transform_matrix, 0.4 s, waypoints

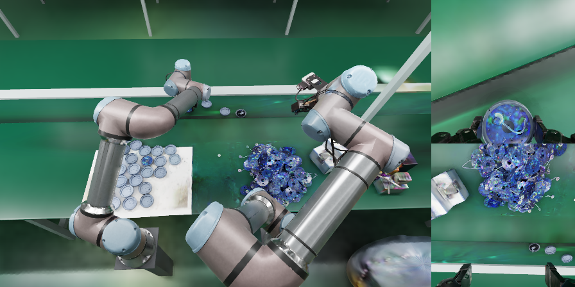R 369 -368 434, 50 -3 -87, 0 100 -3, 88. L 774 120 26, 0 0 -100, 37 93 0, 64. Camera -198 -4 1062, 56 -3 -83, -3 -100 1
right matrix: -0.868 0.000 0.496 0.369 -0.015 1.000 -0.026 -0.368 -0.496 -0.030 -0.868 0.434; gripper: 0.088
left matrix: -0.927 0.374 -0.003 0.774 0.374 0.927 0.001 0.120 0.004 0.000 -1.000 0.026; gripper: 0.064

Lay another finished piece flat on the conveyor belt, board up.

left matrix: -0.927 0.374 -0.006 0.780 0.374 0.927 0.001 0.093 0.006 -0.002 -1.000 0.019; gripper: 0.049
